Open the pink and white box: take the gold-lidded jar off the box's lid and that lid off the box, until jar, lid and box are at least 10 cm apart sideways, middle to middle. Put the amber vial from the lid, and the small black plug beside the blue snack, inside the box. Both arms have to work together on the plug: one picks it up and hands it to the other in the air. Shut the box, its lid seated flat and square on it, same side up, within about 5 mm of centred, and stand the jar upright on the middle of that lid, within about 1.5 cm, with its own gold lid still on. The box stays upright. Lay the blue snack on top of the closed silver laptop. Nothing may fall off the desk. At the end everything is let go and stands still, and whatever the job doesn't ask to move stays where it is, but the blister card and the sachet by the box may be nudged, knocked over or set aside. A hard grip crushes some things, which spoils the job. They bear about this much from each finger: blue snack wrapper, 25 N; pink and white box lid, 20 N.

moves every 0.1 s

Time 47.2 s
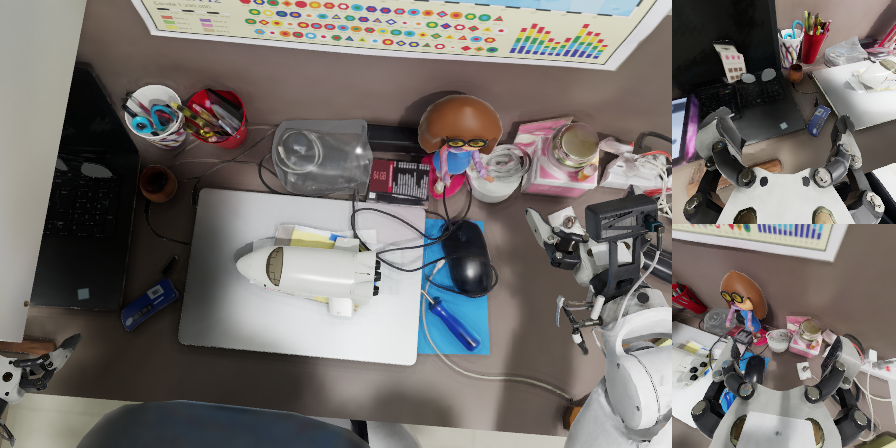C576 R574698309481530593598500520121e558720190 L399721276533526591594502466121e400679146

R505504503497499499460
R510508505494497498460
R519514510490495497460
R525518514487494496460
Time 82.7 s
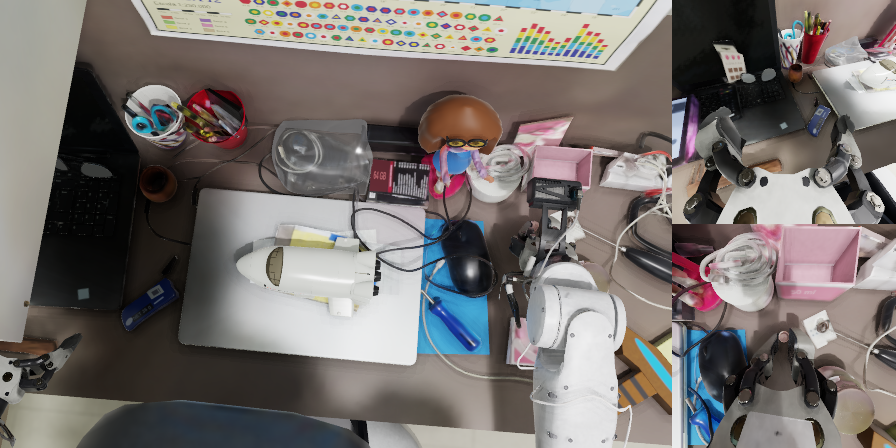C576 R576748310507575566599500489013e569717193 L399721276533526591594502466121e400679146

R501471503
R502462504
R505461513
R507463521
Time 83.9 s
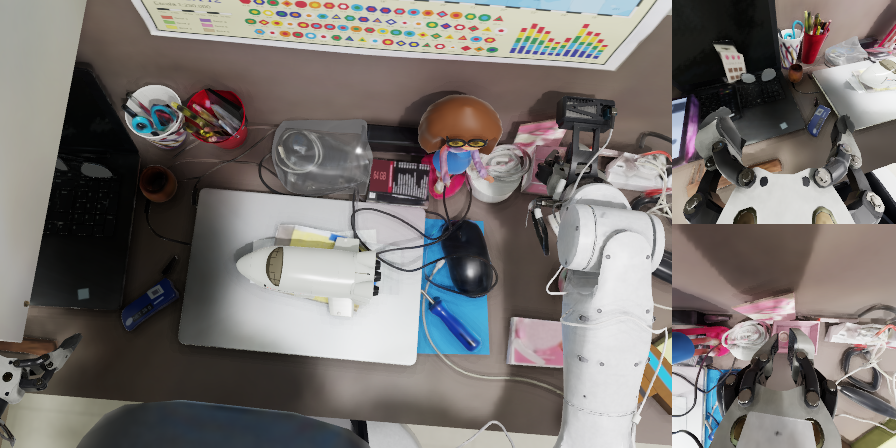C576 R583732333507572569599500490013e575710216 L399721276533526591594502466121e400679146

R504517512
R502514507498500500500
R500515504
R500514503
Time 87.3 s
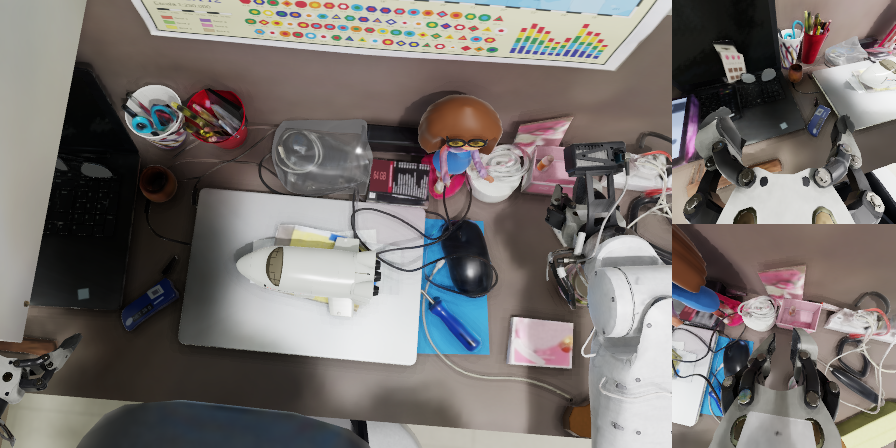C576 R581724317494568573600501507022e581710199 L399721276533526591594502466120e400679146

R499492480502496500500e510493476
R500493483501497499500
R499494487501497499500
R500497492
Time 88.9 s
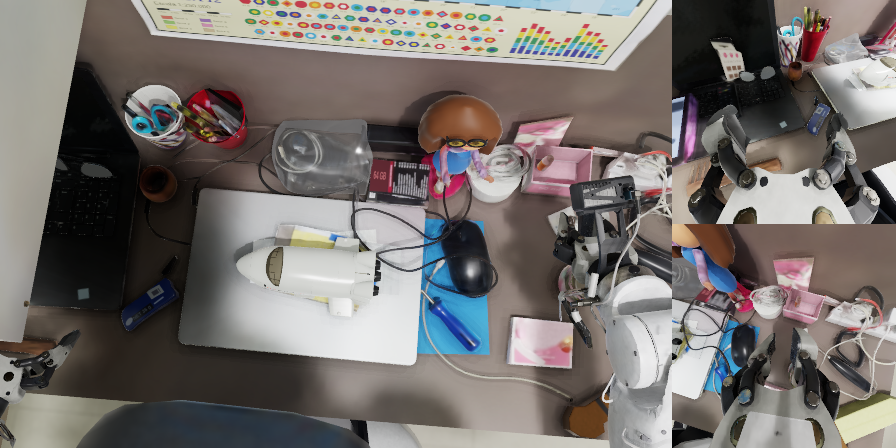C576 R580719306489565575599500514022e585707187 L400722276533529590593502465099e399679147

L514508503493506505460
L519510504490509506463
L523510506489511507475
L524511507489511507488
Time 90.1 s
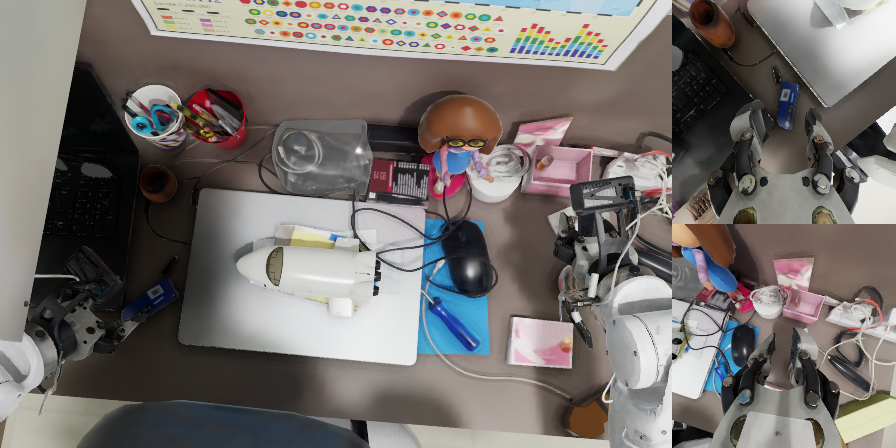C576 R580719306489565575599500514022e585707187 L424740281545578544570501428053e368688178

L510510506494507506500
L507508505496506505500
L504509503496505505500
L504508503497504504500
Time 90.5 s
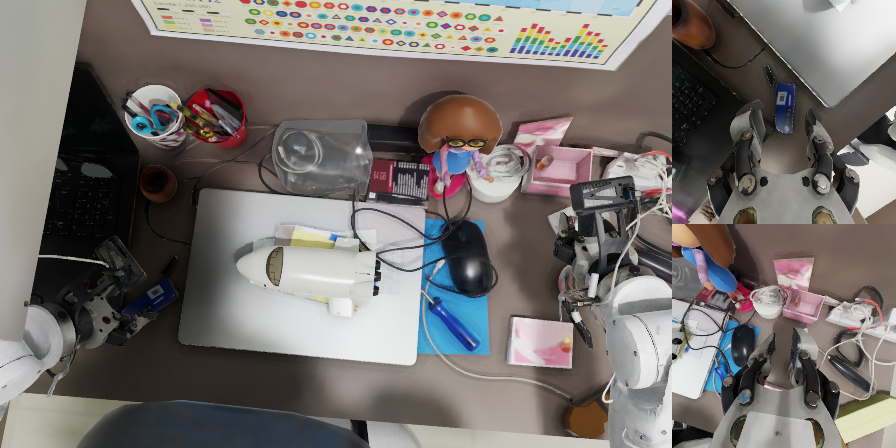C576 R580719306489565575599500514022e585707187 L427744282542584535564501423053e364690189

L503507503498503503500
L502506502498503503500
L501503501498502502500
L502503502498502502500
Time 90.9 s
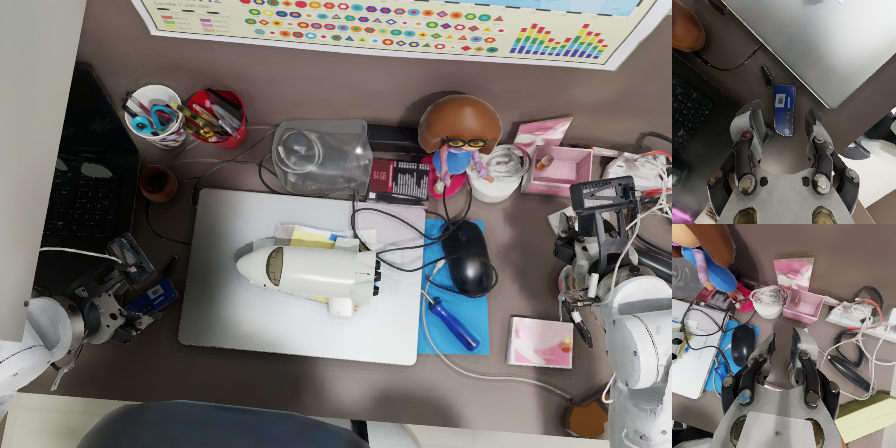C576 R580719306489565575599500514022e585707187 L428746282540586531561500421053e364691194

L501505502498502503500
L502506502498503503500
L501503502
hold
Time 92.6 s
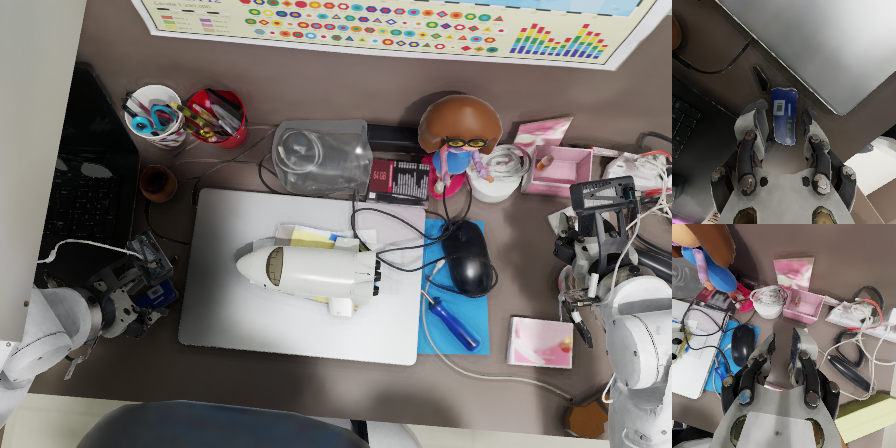C576 R580719306489565575599500514022e585707187 L429753283536590526558500418043e365693200

L500506500
L500505500
L500505500
L500507500
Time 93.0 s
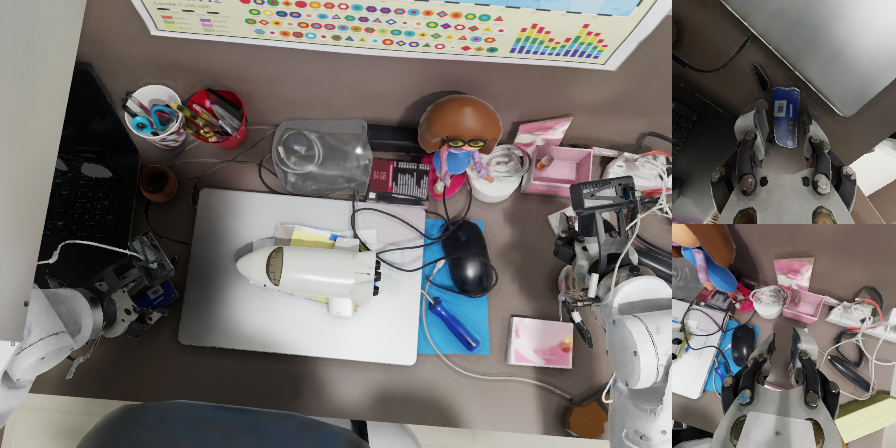C576 R580719306489565575599500514022e585707187 L429755283536590526558501419043e365693200

L501506500
L502503499
hold
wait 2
L501500500500500500495
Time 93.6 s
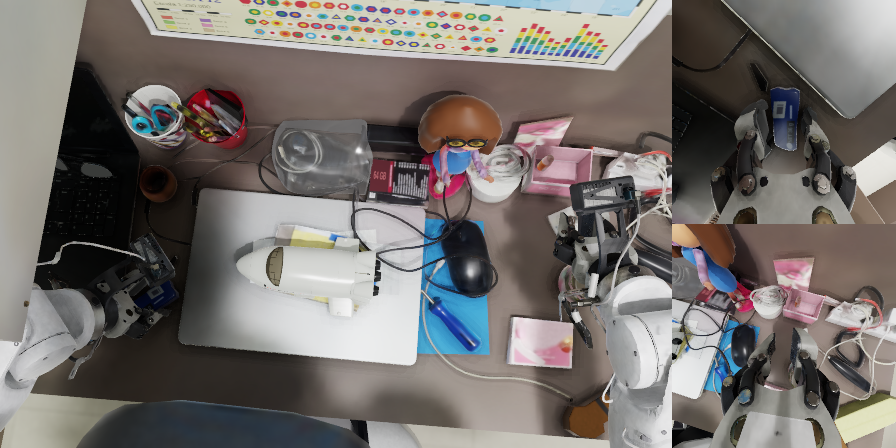C576 R580719306489565575599500514022e585707187 L429756283536590526558500419042e365693200

L501500500500500500495
L501500500500500500492
L500500501500500500492
L500500501500500500492
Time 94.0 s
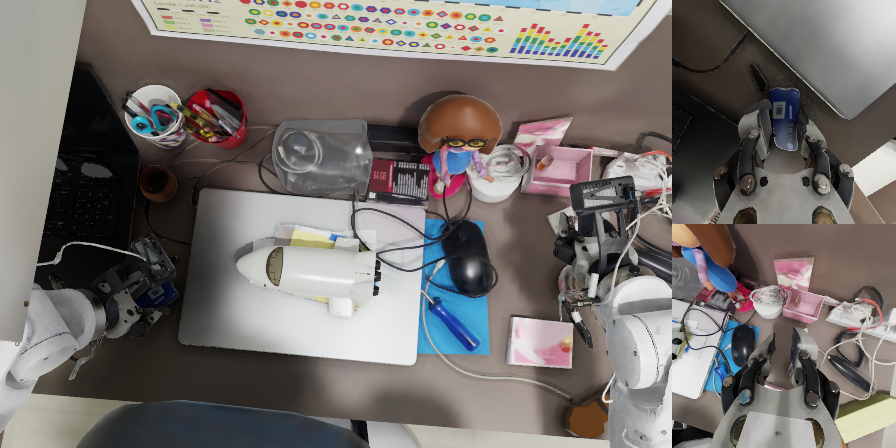C576 R580719306489565575599500514022e585707187 L429756283536590526558500418033e365694200

L500500500500500500492
L500500500500500500492
L500500500500500500492
L500500500500500500492
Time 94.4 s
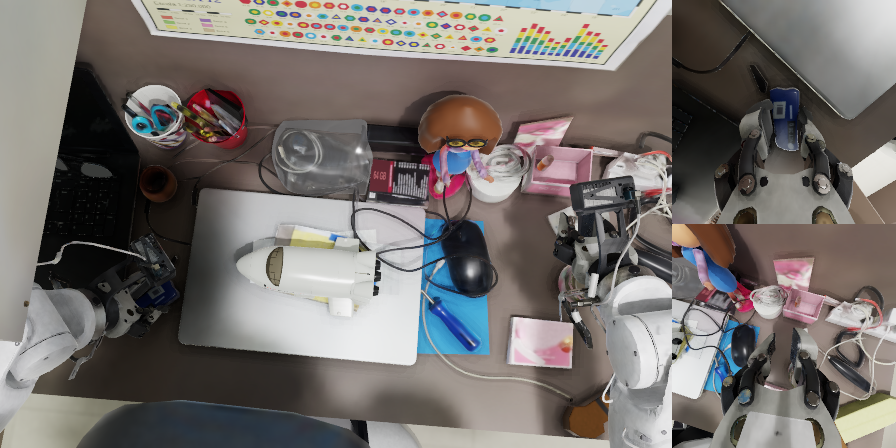C576 R580719306489565575599500514022e585707187 L429756283536590526558500418031e365694200

L500500500500500500495
L500500500500500500506
L503494499
L507488499
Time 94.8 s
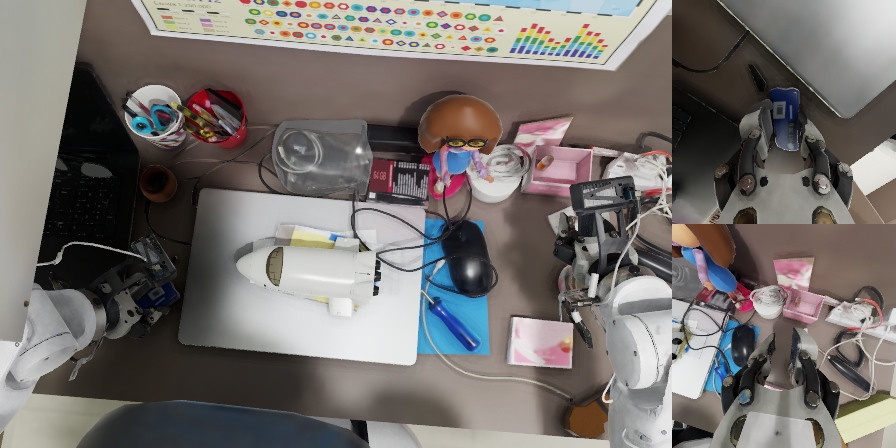C576 R580719306489565575599500514022e585707187 L430755283536590525558500419031e365694200

L507476501
L505468502
L516475502
L529486501e504506521
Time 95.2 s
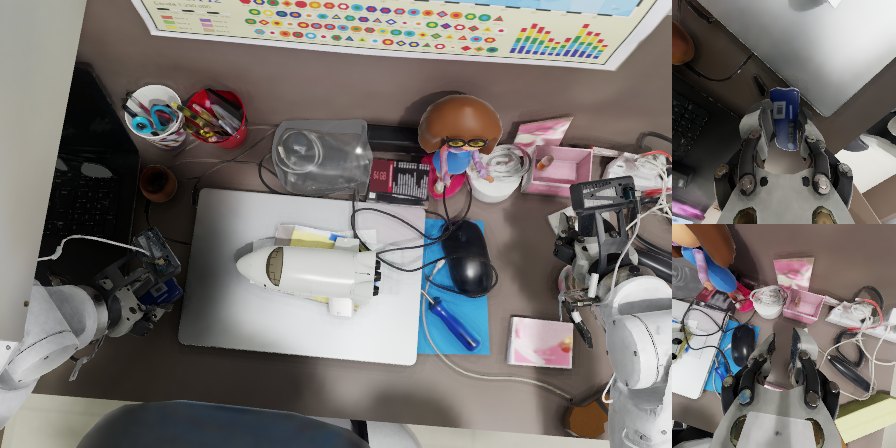C576 R580719306489565575599500514022e585707187 L435746283535590526559500419031e365694204

L529492499e502504520
L528496499
L531499499
L535498498
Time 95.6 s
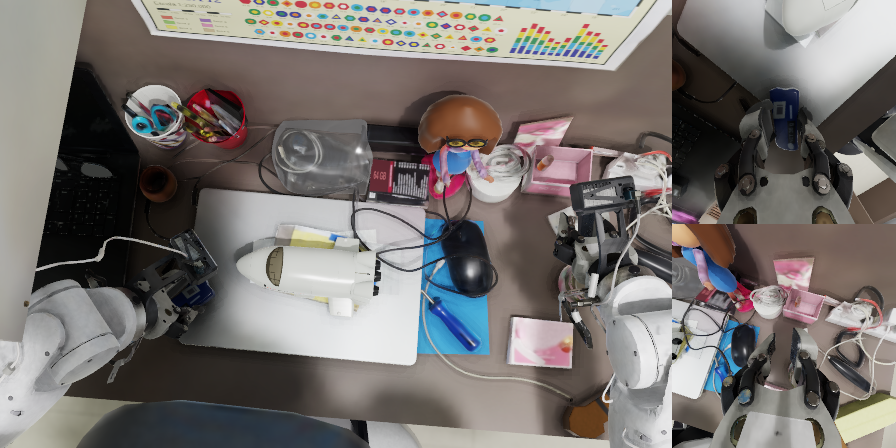C576 R580719306489565575599500514022e585707187 L447745282535590526558501419031e369698210

L528500498e507505520
L522503499e501499520
L515505500
L512504500
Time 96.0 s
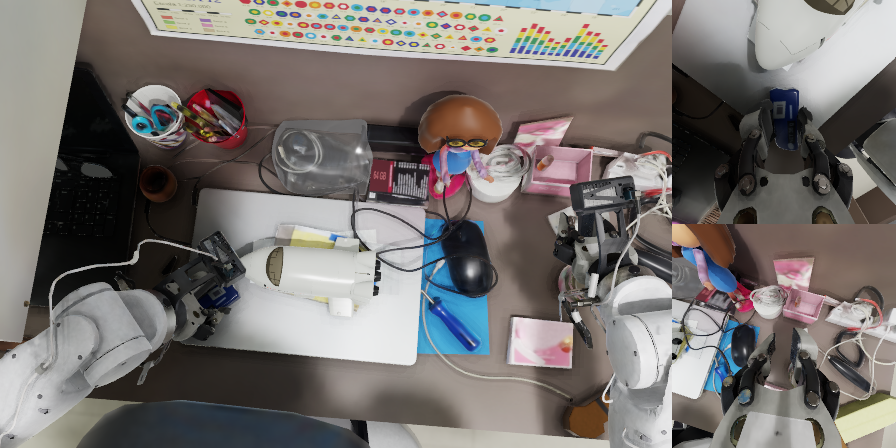C576 R580719306489565575599500514022e585707187 L456746281536590526558500418031e372700216

L509503499
L506504500e497495510
L504506500e494493512
L500506501
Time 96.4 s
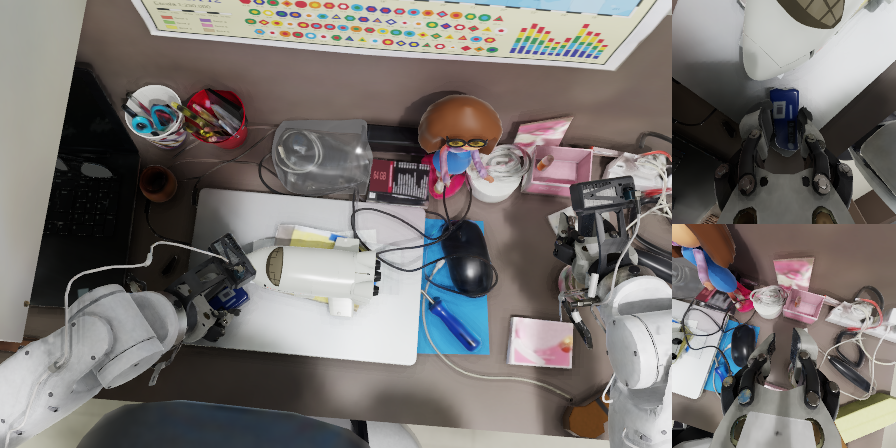C576 R580719306489565575599500514022e585707187 L458748281536589526558500419031e372700219

L501506500
L501506501
L502506501e498497507
L502503501e497496507
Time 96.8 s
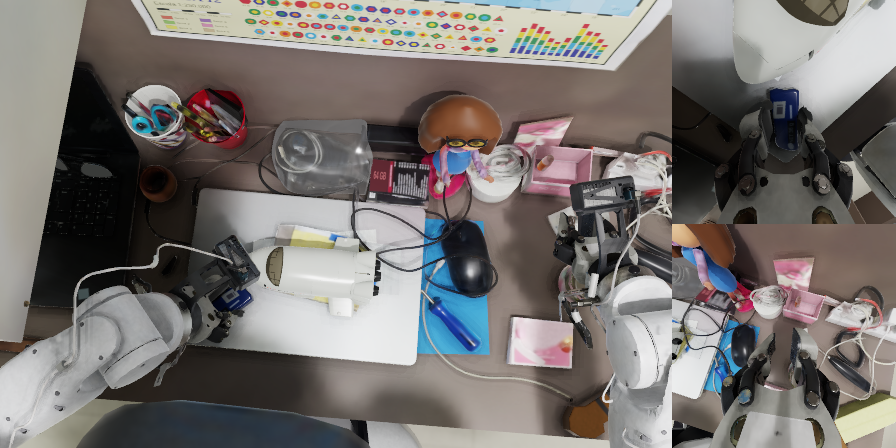C576 R580719306489565575599500514022e585707187 L459750281536590526558500418031e372699220

hold
hold
hold
hold
hold
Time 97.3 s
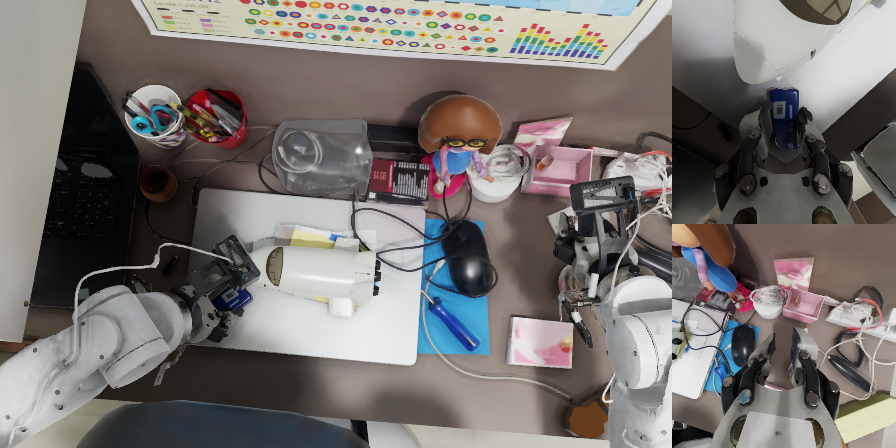C576 R580719306489565575599500514022e585707187 L459750281536590526558500418031e371699220

hold
hold
L500500500500500500514
L500500500500500500513
L500500500500500500509
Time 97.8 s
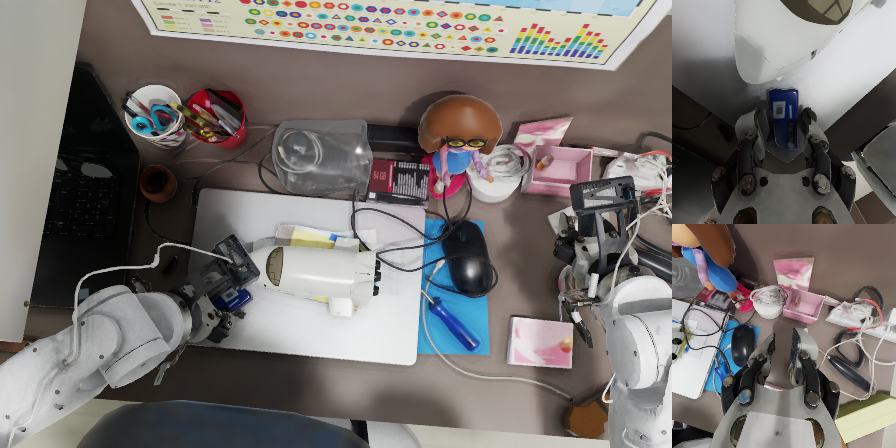C576 R580719306489565575599500514022e585707187 L459750281536590526558500418042e371699220

hold
hold
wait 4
L500491500
L500481500
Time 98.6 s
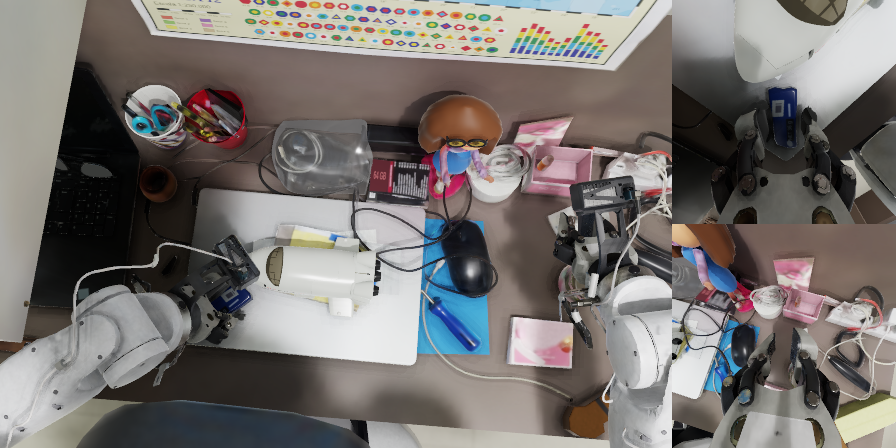C576 R580719306489565575599500514022e585707187 L459748281536590525558500418042e371698221

L487480508501496500500
L474485515501491499500e482482500
L477492512501492500500e483482500
L476497512501492501500
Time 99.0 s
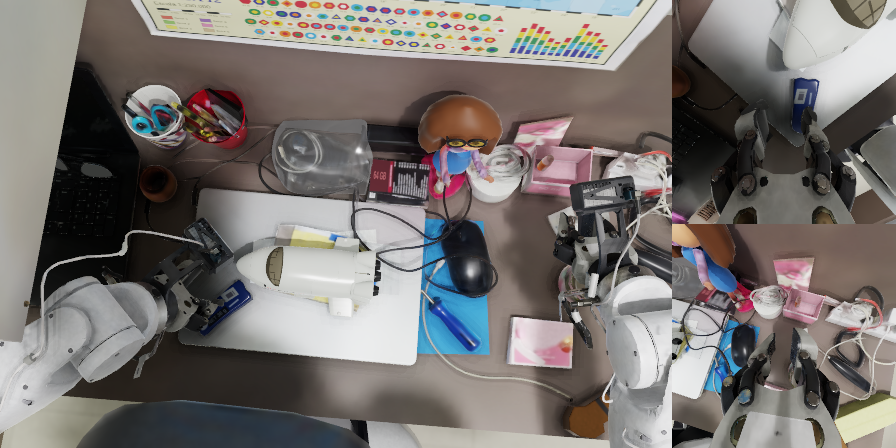C576 R580719306489565575599500514022e585707187 L451743286534589530566500425042e366693221

L472499514501490499500
L471501514501490499500
L475508510500492500500
L479512509500493500500
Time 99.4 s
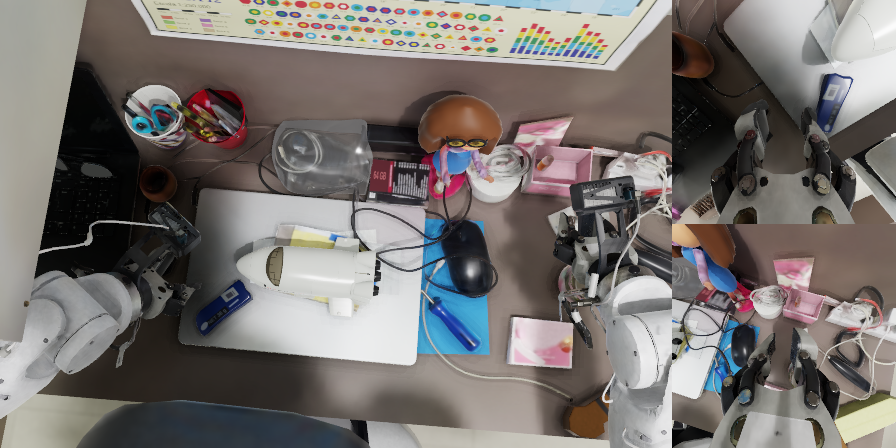C576 R580719306489565575599500514022e585707187 L442743291532588535574500433042e362689218

L481513507500494500500
L485511505500495500500
L488509504500496500500
L492509503
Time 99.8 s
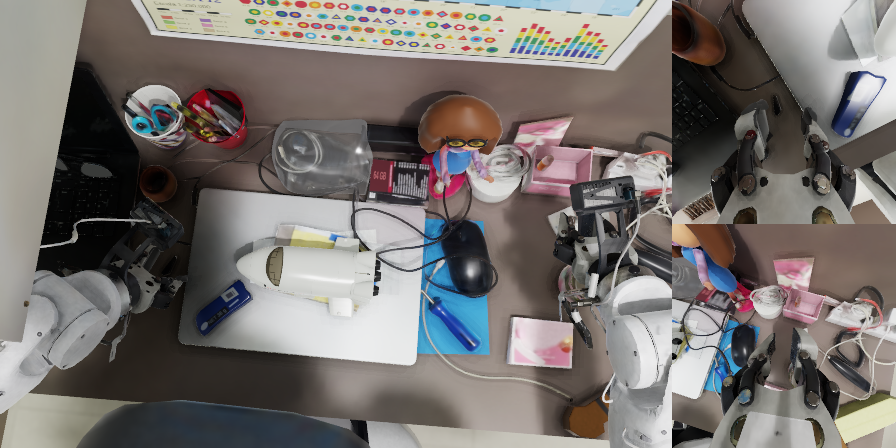C576 R580719306489565575599500514022e585707187 L436748294529588538579500439042e360688215

L494508501
L496507500499499500500
L496507500
L497507501
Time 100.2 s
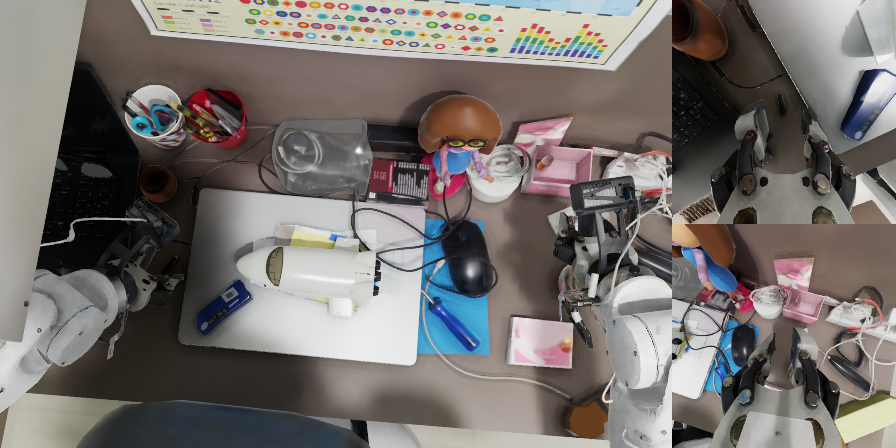C576 R580719306489565575599500514022e585707187 L434751295528588538580500440042e360688215

L497507501500499500500
L498506500
L500504498
L501502498
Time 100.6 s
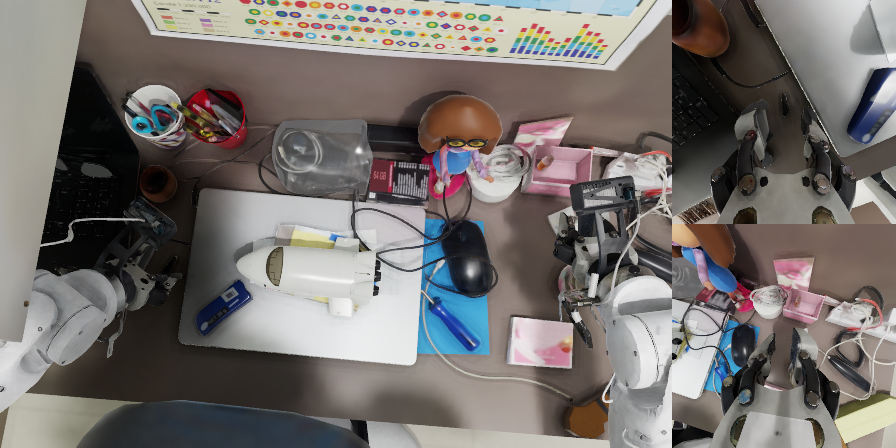C576 R580719306489565575599500514022e585707187 L433752295528588538580501440042e360688214

hold
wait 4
L500502501500498500495
L500505501500496500495
L500507500500496500492
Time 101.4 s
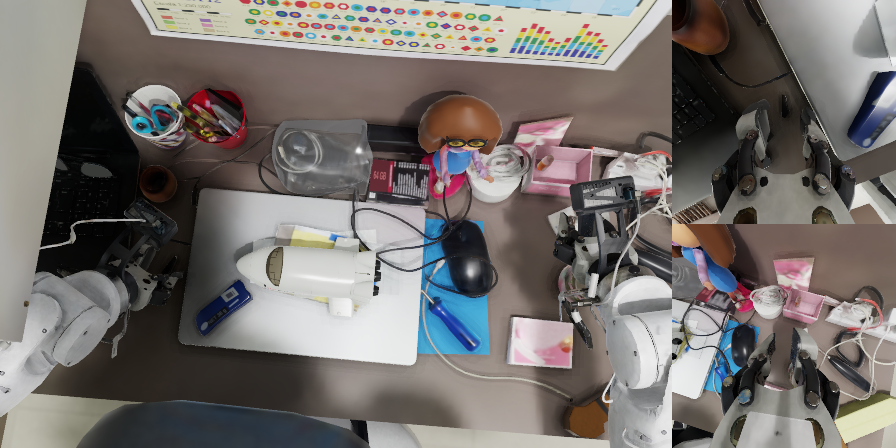C576 R580719306489565575599500514022e585707187 L433753295527588539582501443038e361689214

L500507500499497500492
L500507500499499500492
L500506500500499500492
L500504501501500500492
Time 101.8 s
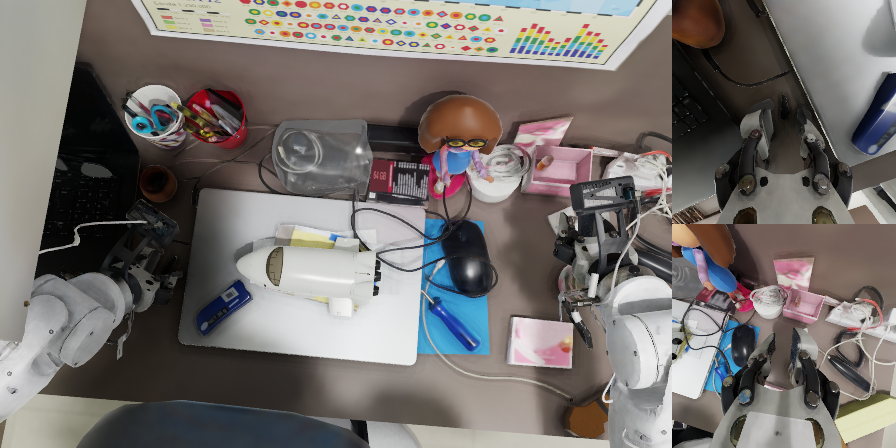C576 R580719306489565575599500514022e585707187 L433756295526588540583500445028e362690214

L500503501500500500492
L499504500500500500494
L500503500
hold
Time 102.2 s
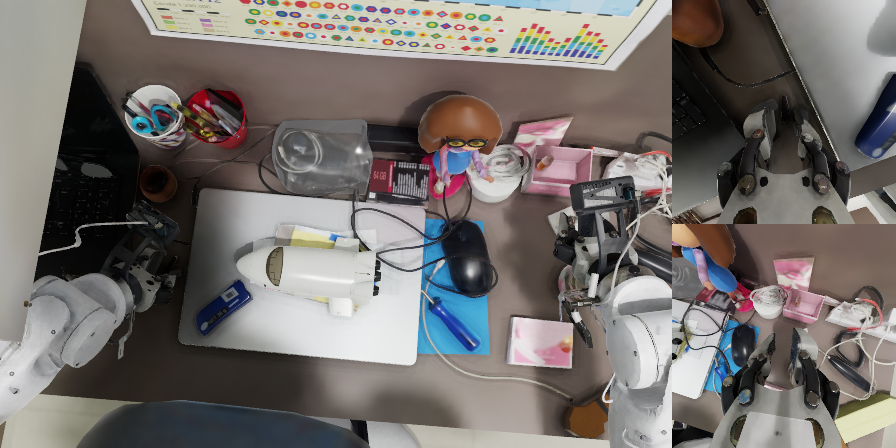C576 R580719306489565575599500514022e585707187 L433757295526588540583500445021e362690213

hold
L500500500
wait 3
L500500500500500500494
L500500500500500500494
L500500500500500500490
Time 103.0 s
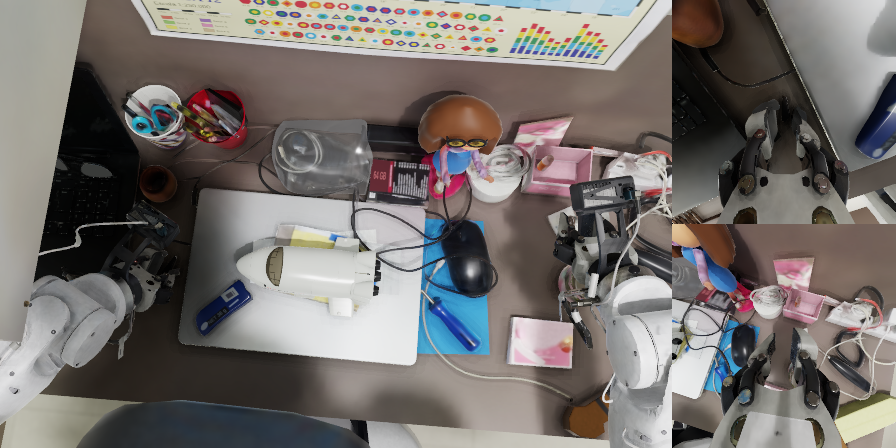C576 R580719306489565575599500514022e585707187 L433757295526588540583501445016e362690213

L500500500500500500491
L500500500500500500492
L500500500500500500495
L500500500500500500495
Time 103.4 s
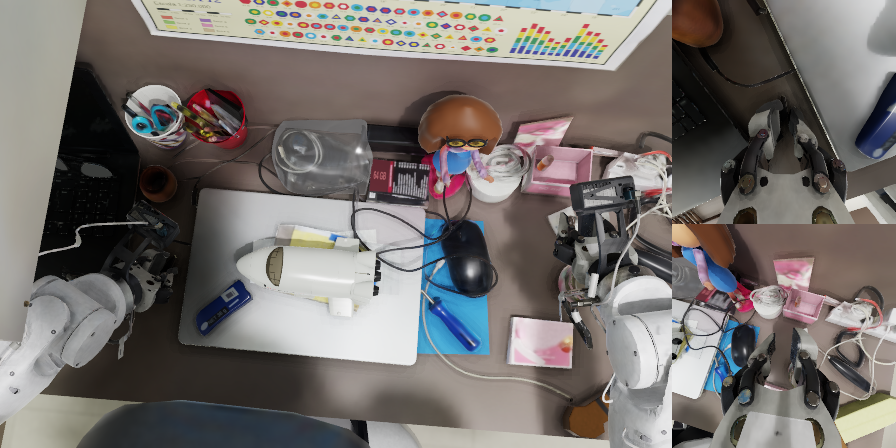C576 R580719306489565575599500514022e585707187 L433757295526588540583501445008e362690213

L500500500500500500495
L500500500500500500504
hold
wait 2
R493499496501497500500 L500492500501501499500
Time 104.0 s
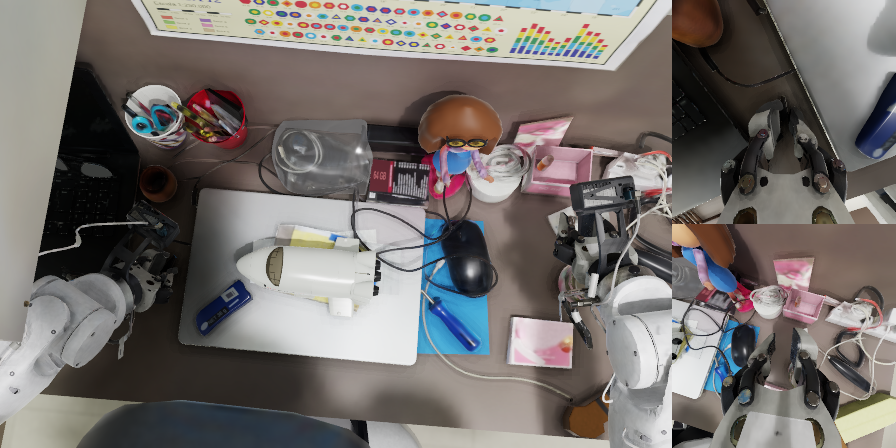C576 R579719306488565575599500515022e585707186 L433757295526588540583500445008e362690213

R486498492501494500500 L500484500501502498500
R477498487501490501500 L499480502503506494500
R470497484501487501500 L499480502505509491500
R481499489501492501500 L495489501504505495500
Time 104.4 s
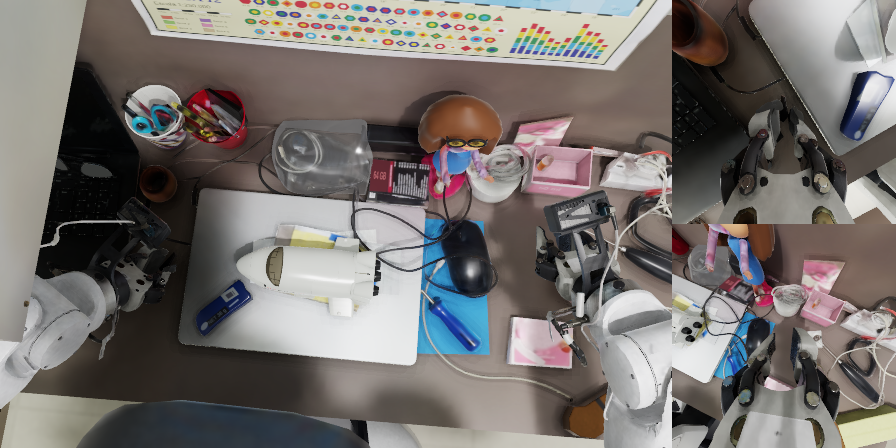C576 R570717301477564574596501529022e584706183 L434750295538583541578495438008e358684211

R482498489501492501500 L498489499503506495500
R474497485501489501500 L502484498505510491500
R480498489501492500500 L498488500504506494500
R480498489501492501500 L500492496503506494500
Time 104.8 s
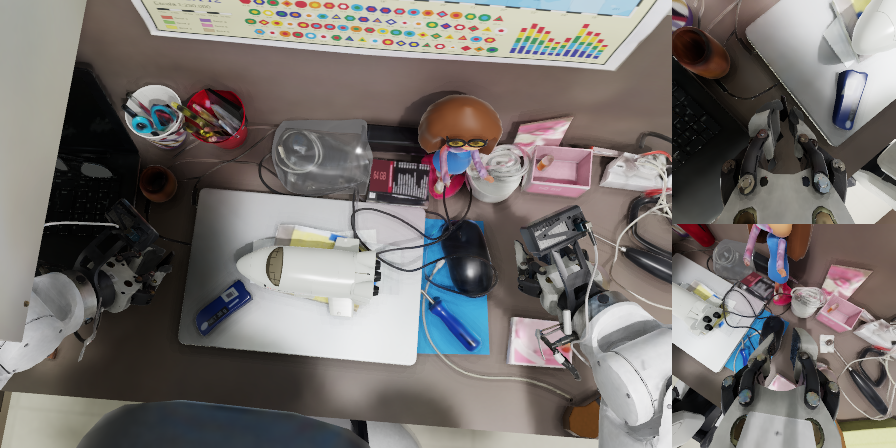C576 R562716297467562571591501542022e584706180 L435745295552576540570490429008e355679209

R473497485501488501500 L509489494505510491500
R480498489501492501500 L504493496503507495500
R480498489501492501500 L508495493503506494500
R472497485501488501500 L516492489505509490500
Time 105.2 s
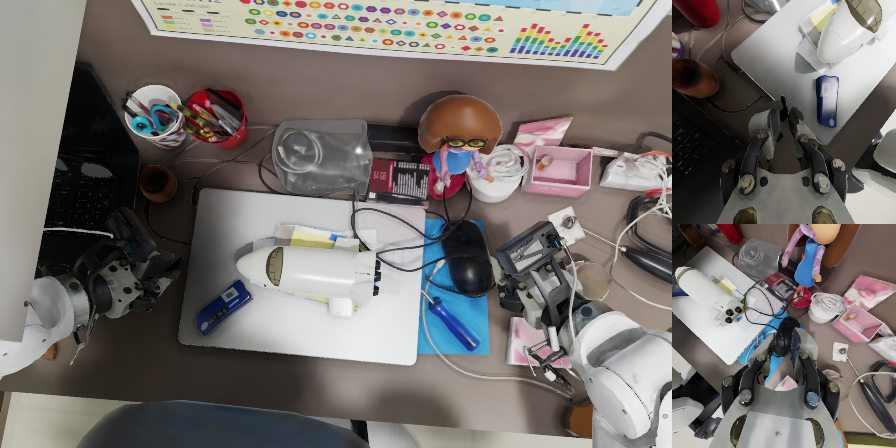C576 R552715291456561566584501554022e584705177 L440741292565566537559487420008e353676207

R480498489501491500500 L510497491503507494500
R479499490501491500500 L511497492503507494500e503506495
R471498486501488501500 L518493489505510490500e505510494
R478499490501491501500 L513495492503506493500
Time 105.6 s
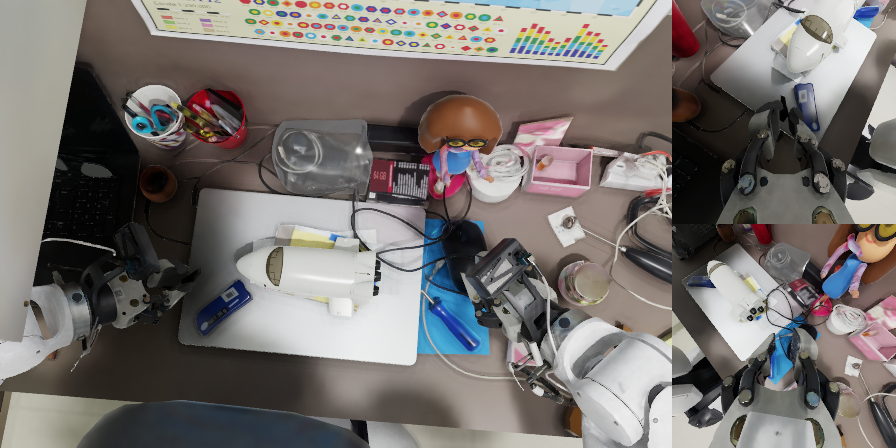C576 R542714287446559560575501566022e585704177 L446738287576556532547486413008e354678205

R479499491501491501500 L513496492502506493500
R471499488501488501500 L520492489504510490500
R478499491500491501500 L514495493503506493500
R477499492501491501500 L515494495504506493500
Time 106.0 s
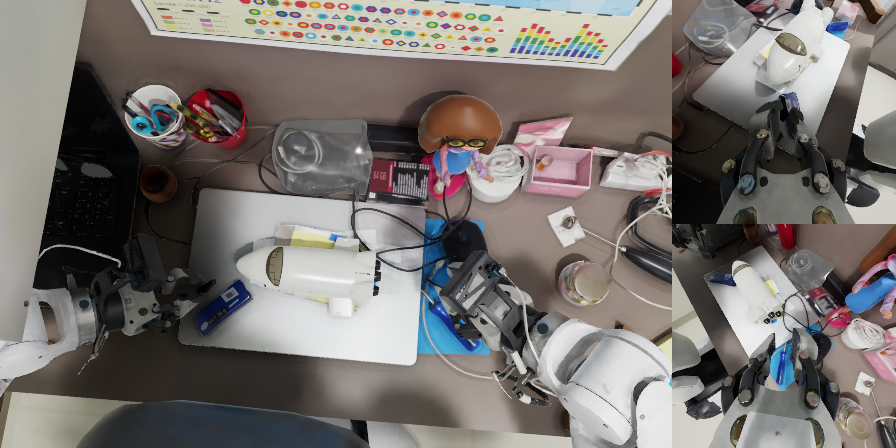C576 R533714283438558553565501576022e586704178 L453736283585546525536485408008e356682205

R470499490501488502500 L522490492505510490500
R478499492501491502500 L516493495503506493500
R478499493501491501500 L517492497504506493500
R470500492501488501500 L524489493505510490500
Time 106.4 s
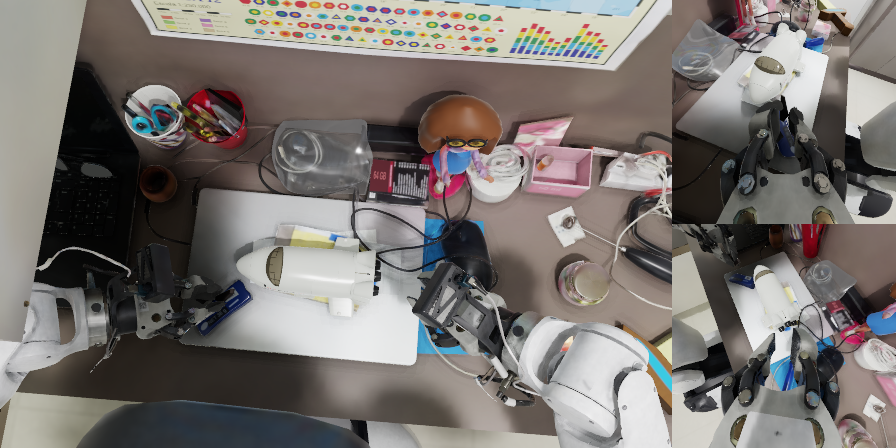C576 R523714279429556543553501585022e586704181 L461733280593534516522487403008e360687206

R477500494501491501500 L518492496503507492500
R477501495500491501500 L519491498504506492500e505506514
R469502494500488502500 L526488496506509490500e508509520
R477501495501491502500 L519492496504507494500
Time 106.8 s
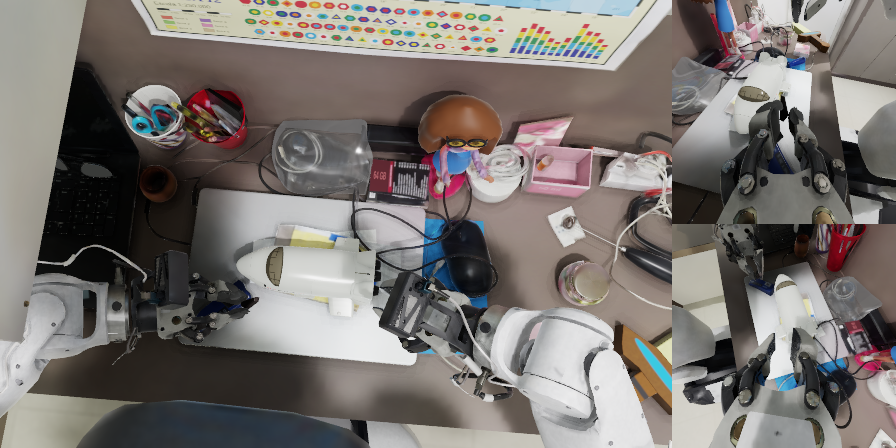C576 R512715277423554533540501592022e587705187 L470729277597521507509490401008e364692211

R477500496501491502500 L520490498503507493500
R472501495501489502500 L524488497504509491500
R477500496500491501500 L520490499504507492500e507504521
R481500497500493501500e502499517 L516492500503505494500e502498523
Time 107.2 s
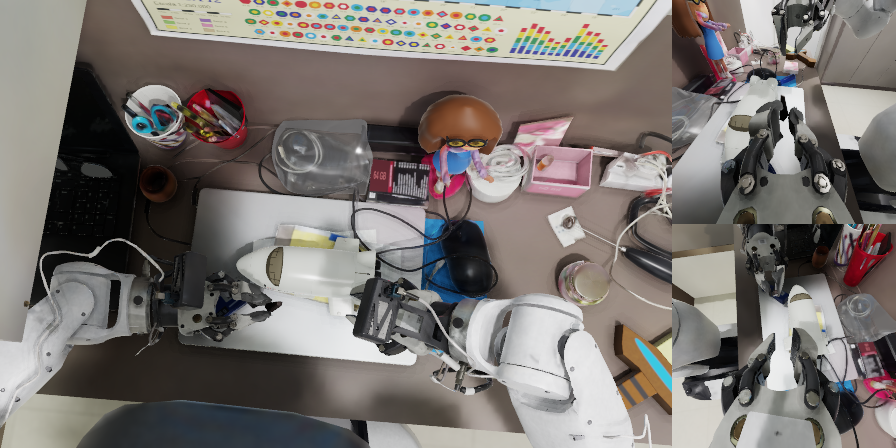C576 R503715275418552523527502596022e585707193 L478725276600510498498494400008e368697217

R482500498501493501500e502499516 L513495499503506496500
R484502497500493501500 L513494499503505495500
R486501498500495501500 L511494500502503496500
R489500499500496501500 L509495499502503497500e499494517
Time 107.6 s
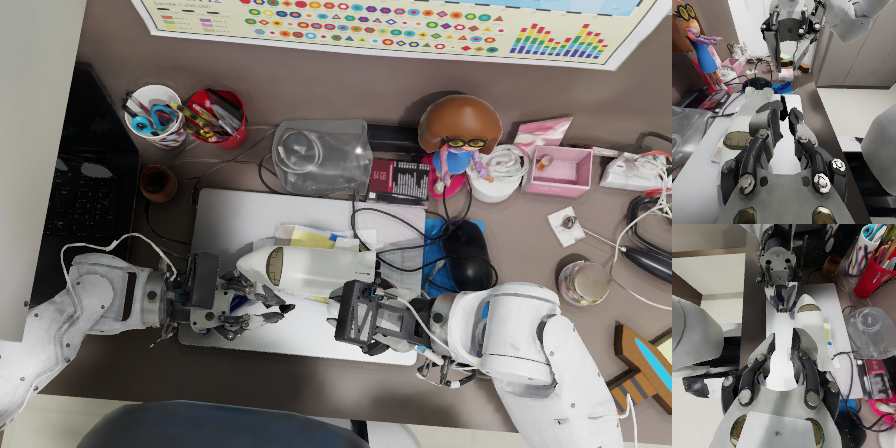C576 R497715274416551516519502598022e585707199 L483723275600503491492497400008e371698222

R491500499501497500500 L507496500502502497500e495489520
R492500499500497500500e504496508 L504500500502502499500
R492500498500497501500e505495508 L503499500501502499500
R494501500500498500500 L504498500501502499500
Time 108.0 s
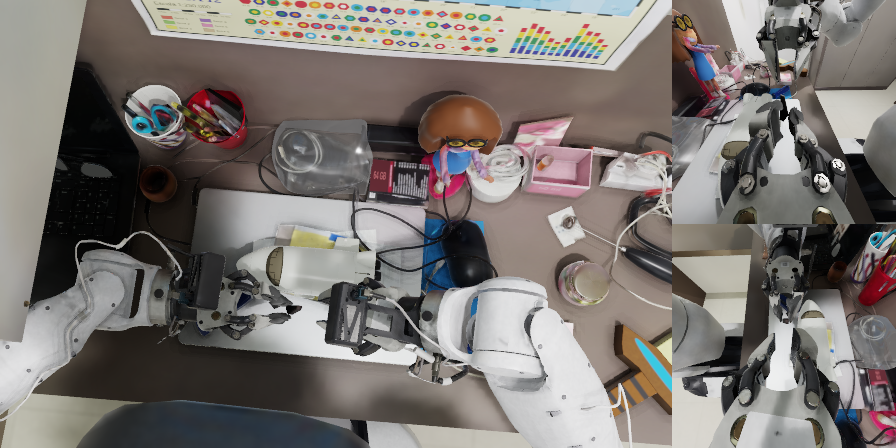C576 R493715273415551512515501599022e586706201 L485722274599501489489499401008e370696227

R494501499500498500500 L505497500501502499500e499493514
R495500500 L504497500e497490515
R497501500
Re504497503
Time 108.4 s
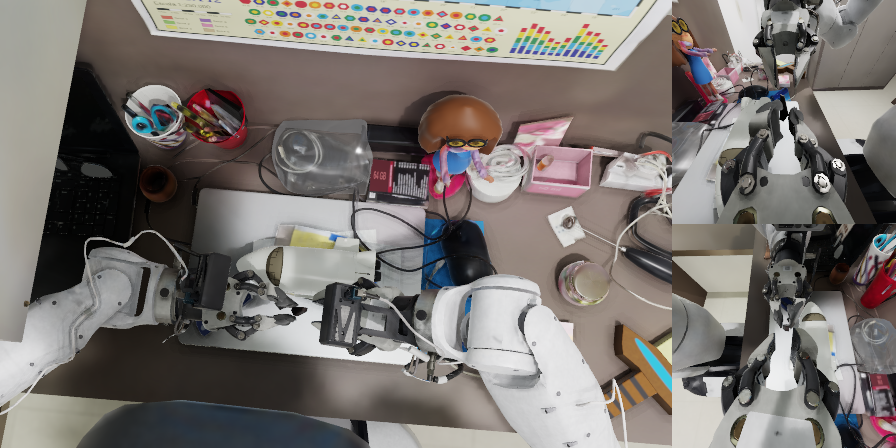C576 R492715273414550511513501599022e585707203 L487721274599500487487500401008e370694230

Re504496503
L499499502
hold
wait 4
R498501501502500500500
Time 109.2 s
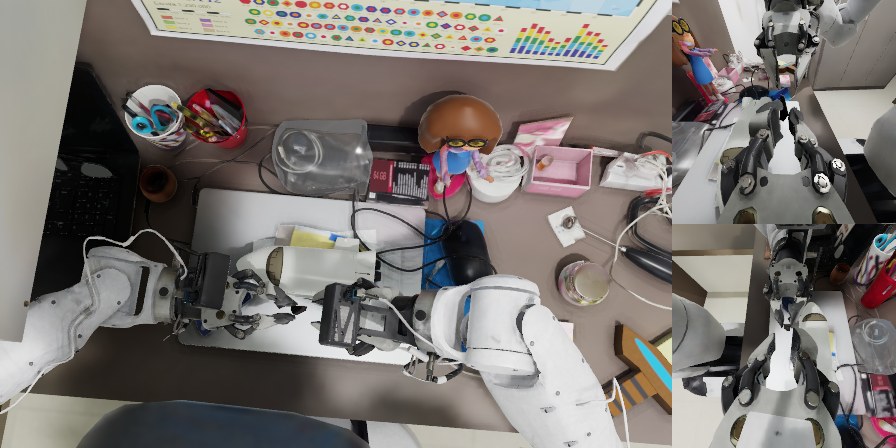C576 R492716273415551511514501599022e586706203 L486721274599501487487500401008e370694230

R496502502504501500500
R493502500503501500500
R493502499502501500500
R493502500e502499500
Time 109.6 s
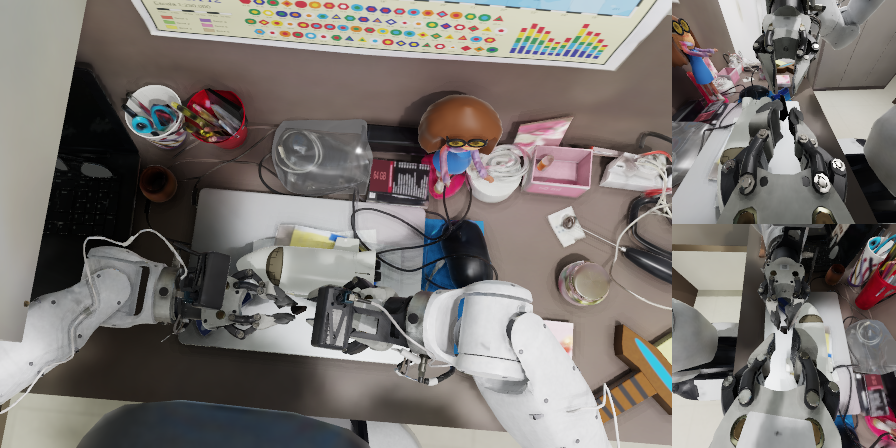C576 R490717274415551515516496599022e584708202 L486721274599501487487500401008e370694230

R493502500502501500500e504497501
R494503500
R493503499
R493503500
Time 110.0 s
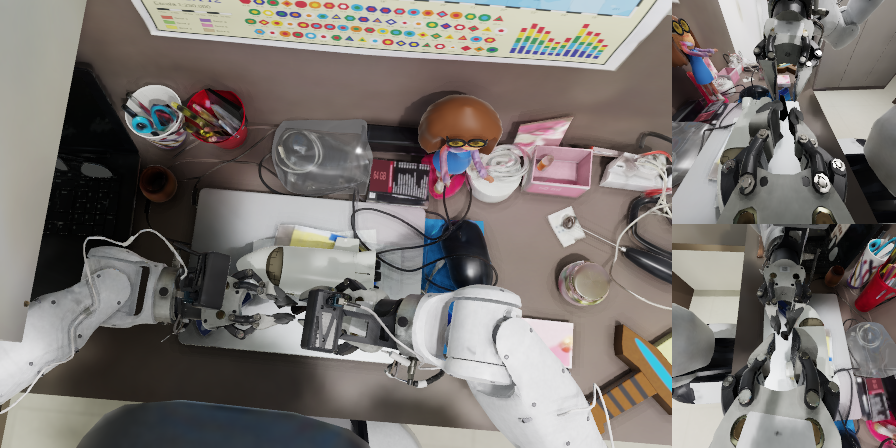C576 R487718274416551517516494599022e584707202 L486721274599501487487500401008e370694230

R495502500
R498501500e504496504
Re505495503
hold
